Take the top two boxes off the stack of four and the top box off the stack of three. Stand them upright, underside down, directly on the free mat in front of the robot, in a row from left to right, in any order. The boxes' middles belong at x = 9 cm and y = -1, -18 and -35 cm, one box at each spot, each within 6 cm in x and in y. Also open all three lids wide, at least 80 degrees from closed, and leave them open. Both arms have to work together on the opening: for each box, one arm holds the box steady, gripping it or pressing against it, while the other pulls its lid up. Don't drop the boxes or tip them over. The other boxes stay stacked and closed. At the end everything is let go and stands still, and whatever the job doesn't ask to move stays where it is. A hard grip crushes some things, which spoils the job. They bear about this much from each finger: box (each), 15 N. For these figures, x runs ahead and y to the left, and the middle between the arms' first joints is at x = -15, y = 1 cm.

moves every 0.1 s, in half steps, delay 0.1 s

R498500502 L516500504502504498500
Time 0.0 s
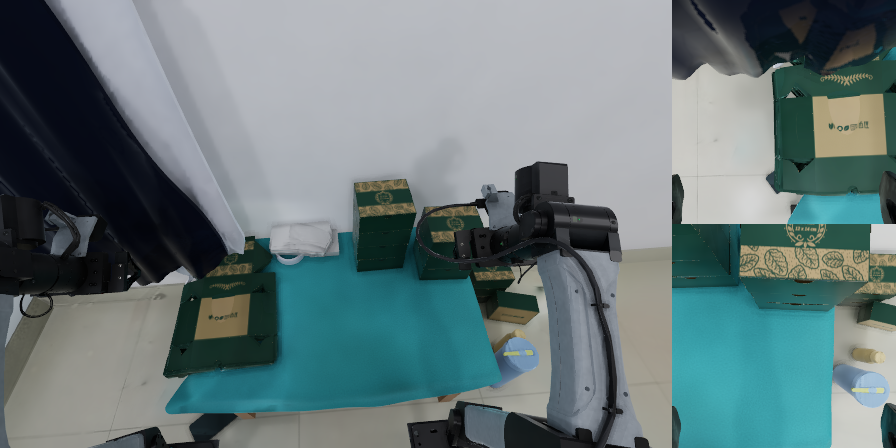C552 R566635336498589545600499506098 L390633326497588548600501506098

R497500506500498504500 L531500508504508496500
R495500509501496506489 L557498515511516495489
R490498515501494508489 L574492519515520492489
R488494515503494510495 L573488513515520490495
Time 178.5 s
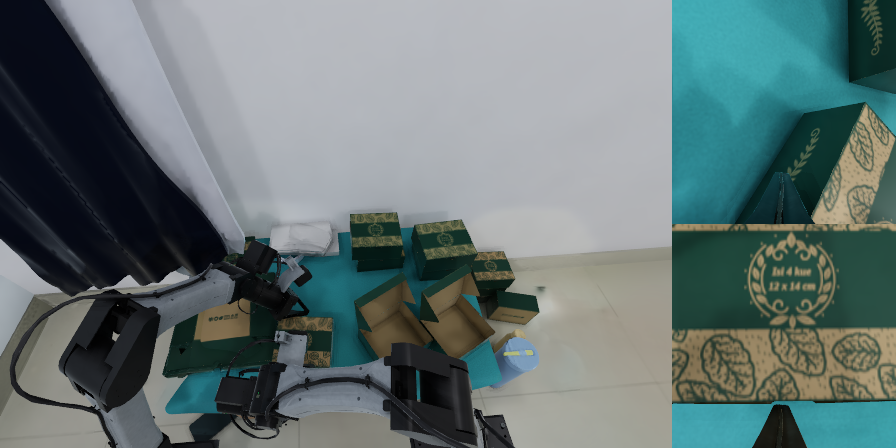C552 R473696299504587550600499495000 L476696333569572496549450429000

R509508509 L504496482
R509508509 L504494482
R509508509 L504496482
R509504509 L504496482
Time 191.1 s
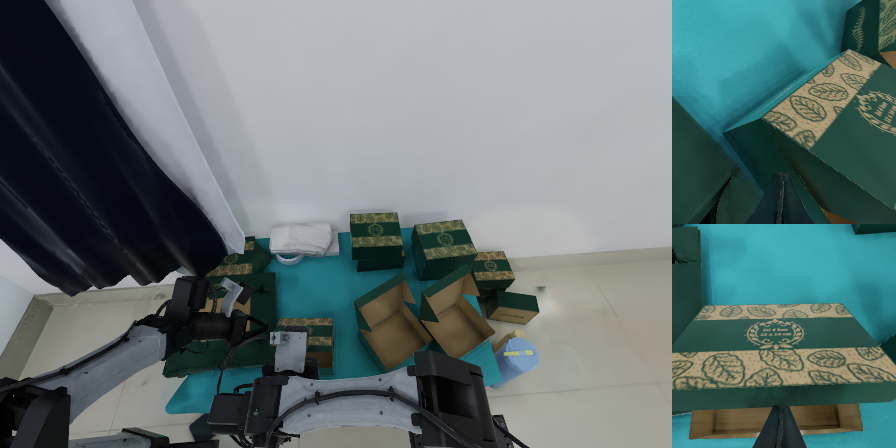C552 R476677302506568573600496496000 L453689321578559520560439448000

R501496478 L478474548518486502500
R501496478 L478474548520486502500
R501496478 L476476548520486504500
R502496482 L476476548518486504500
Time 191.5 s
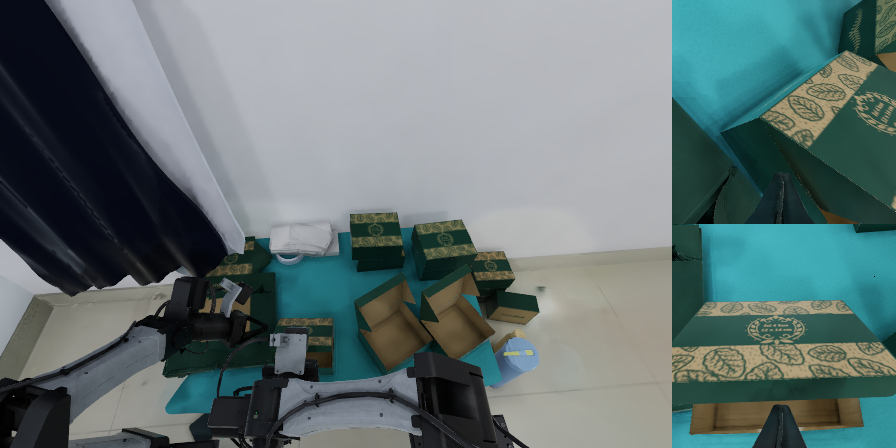C552 R476677301505568573600496497000 L453688322578558522560439448000

R503494490 L481480538516488504500
R502494496 L488484531511492505500
L493488523508496503500
L496490518506498503500
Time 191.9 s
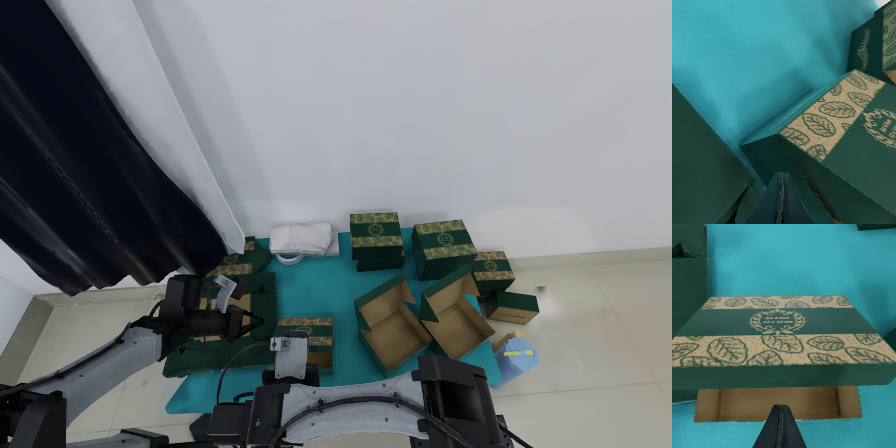C552 R476676300503568573600498498000 L451686325577558528563442448000

L499494510
L500498504
hold
hold
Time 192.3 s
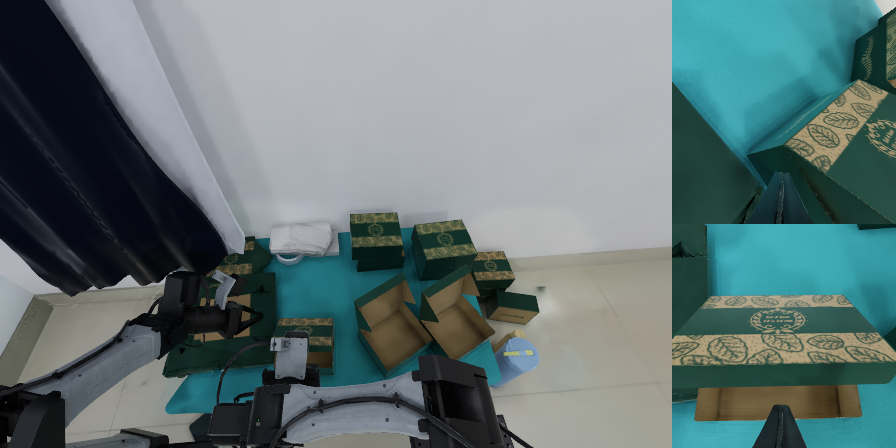C552 R476676300503568573600498498000 L451685327576558530564444447000

hold
hold
hold
hold
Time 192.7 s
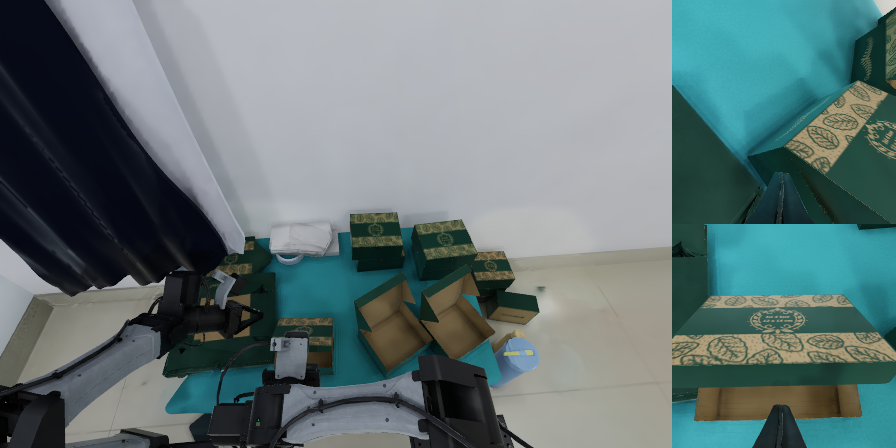C552 R476676300503568573600498498000 L451685327576558530563444447000

R499510494 L498502480500506496500
R499520490 L499504460503514492500
R500534484 L498504429503524488500
R498544482500498500500 L500508401504532484500
